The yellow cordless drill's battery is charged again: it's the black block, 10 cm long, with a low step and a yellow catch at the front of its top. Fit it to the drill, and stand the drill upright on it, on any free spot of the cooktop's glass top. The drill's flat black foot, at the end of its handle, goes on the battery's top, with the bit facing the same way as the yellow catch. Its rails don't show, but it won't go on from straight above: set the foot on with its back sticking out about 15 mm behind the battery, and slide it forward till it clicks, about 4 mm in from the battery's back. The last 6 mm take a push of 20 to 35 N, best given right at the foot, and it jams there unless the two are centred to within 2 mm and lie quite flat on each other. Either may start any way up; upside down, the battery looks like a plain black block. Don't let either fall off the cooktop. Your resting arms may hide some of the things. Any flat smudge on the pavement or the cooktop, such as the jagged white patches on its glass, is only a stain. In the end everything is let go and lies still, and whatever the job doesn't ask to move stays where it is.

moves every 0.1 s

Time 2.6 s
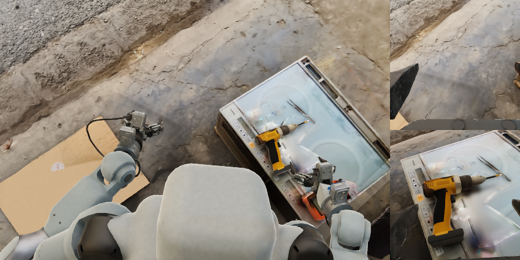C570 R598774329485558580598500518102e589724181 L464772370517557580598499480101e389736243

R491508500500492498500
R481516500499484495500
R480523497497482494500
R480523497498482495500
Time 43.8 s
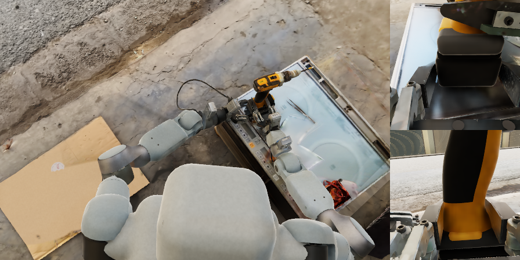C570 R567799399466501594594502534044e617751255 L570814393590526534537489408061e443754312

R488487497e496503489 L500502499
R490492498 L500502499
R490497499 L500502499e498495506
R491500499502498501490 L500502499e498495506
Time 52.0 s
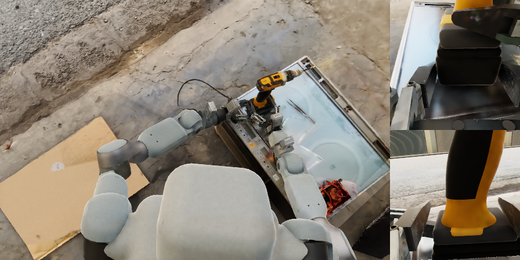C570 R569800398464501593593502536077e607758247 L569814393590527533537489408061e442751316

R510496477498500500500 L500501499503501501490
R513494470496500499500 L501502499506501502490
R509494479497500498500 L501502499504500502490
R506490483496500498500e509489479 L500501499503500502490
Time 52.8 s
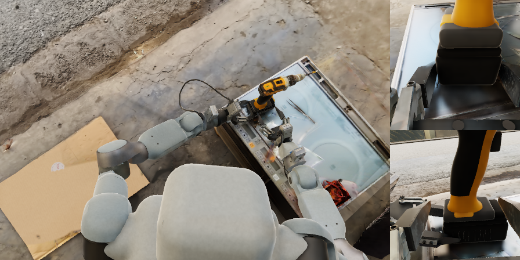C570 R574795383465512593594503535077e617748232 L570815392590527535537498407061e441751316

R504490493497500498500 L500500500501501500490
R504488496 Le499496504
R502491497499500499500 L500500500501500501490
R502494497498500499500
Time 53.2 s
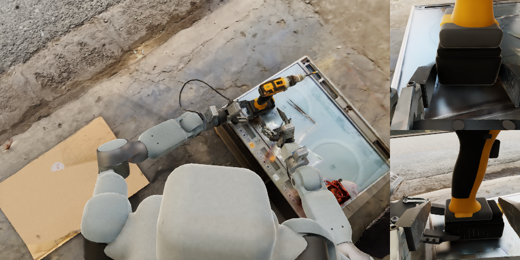C570 R575792381464516592593502536077e620744230 L570815392589527536537499407061e441750316

R503492497 L500500500
R503492497499501500500 L500500500
R503494497498501500500
R502495499 L500500500501501501490
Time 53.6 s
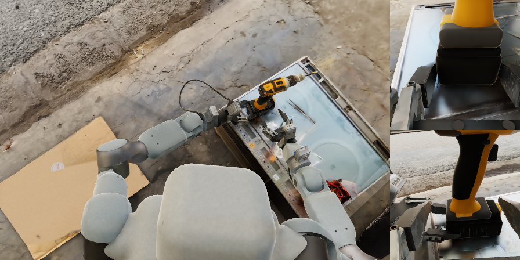C570 R576790379465519592594503535077e621742228 L570815392589527536537499407061e441750316

R502496501
R502498501
R502498501
hold
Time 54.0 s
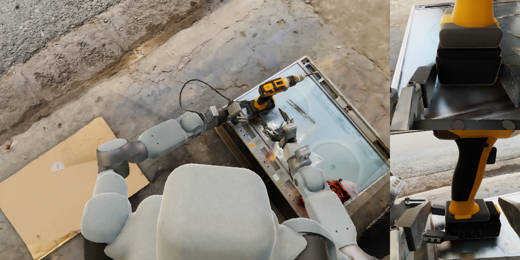C570 R576789379465519592594503535077e622742228 L570815392589527536537499407061e441750317

hold
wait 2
L500500500501500500525
L500500500501500500525
L501499500501500500522
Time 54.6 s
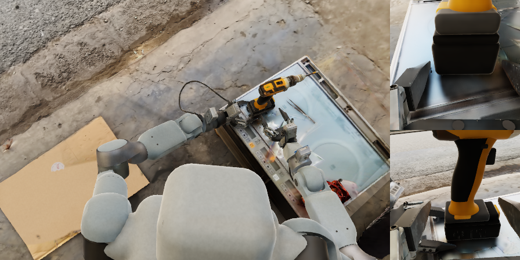C570 R576789380465519592594503535077e622742228 L569817391589529535537500407081e441750316

L504491504501500499507
L504491503
L503493502
L502496501
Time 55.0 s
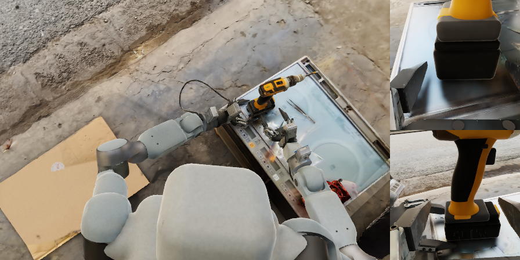C570 R576789380465519592594503535077e622742228 L569816392589528535537500407085e440750316

L495495499
L488493497
L476491492
L472489488
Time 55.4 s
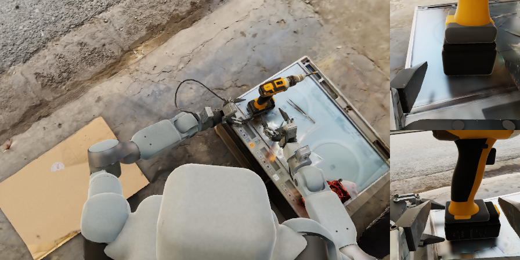C570 R576789380465519592594503535077e622742228 L563812390589528536537501407085e433749315

L477491488
L484491489
L486492490
L486494492
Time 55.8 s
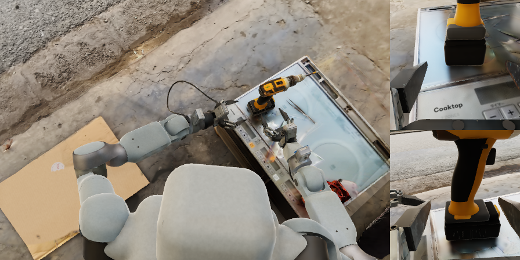C570 R576789380465519592594503535077e622742228 L556809387589528536537501407085e425747313

L488495494
L491496495
L492497495
L493498495
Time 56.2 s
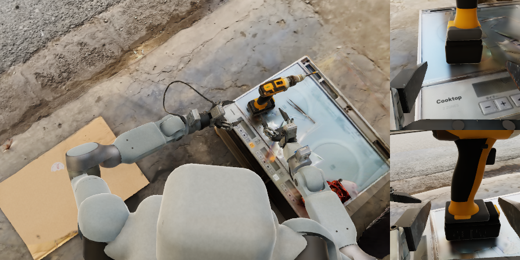C570 R576789380465519592594503535077e622742228 L552807386589528536537501407085e420745312

L493499496
L493499496
L493499496
L495500497
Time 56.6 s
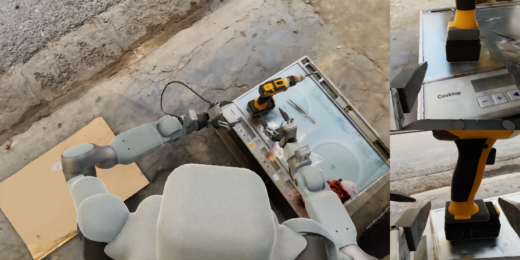C570 R576789380465519592594503535077e622742228 L550805385589528536537501407085e417744311

L498501498
L499502499
L499503499
L499503499
L499502499
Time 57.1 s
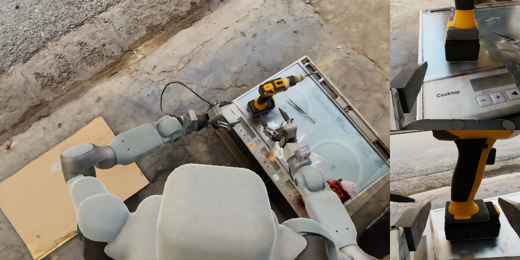C570 R576789380465519592594503535077e622742228 L550805384589528535537500407085e417744311

hold
hold
hold
hold
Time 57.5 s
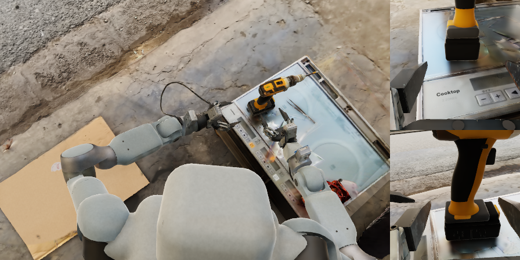C570 R576789380465519592594503535077e622742228 L549806384589528536537500407085e417744311

hold
hold
hold
hold
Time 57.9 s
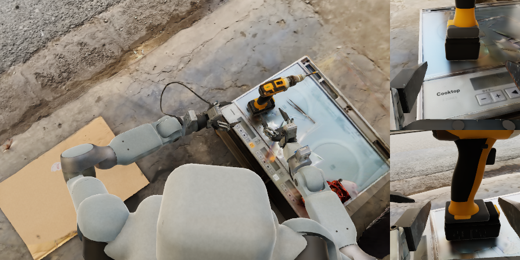C570 R576789380465519592594503535077e622742228 L549806384589528536537500407085e417744311

hold
hold
hold
hold
